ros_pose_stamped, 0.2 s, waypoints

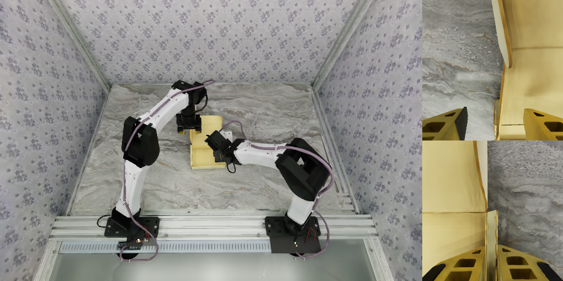R 304 -54 26, 49 4 -87, 6 -100 -1, 6. L 380 95 85, -5 4 -100, 5 -100 -4, 44. Camera -113 -3 855, 50 1 -86, 0 -100 -1
right_pose: {position: {x: 0.3041, y: -0.0544, z: 0.0260}, orientation: {x: -0.967, y: -0.025, z: -0.252, w: 0.014}}
right_gripper: {position: 0.0057}
left_pose: {position: {x: 0.3797, y: 0.0953, z: 0.0853}, orientation: {x: -0.999, y: -0.026, z: 0.027, w: 0.020}}
left_gripper: {position: 0.0443}

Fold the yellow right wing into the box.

right_pose: {position: {x: 0.3003, y: -0.0604, z: 0.0191}, orientation: {x: -0.970, y: -0.023, z: -0.243, w: 0.004}}
right_gripper: {position: 0.0000}
left_pose: {position: {x: 0.3875, y: 0.0930, z: 0.0802}, orientation: {x: -0.999, y: -0.030, z: 0.017, w: 0.023}}
left_gripper: {position: 0.0445}
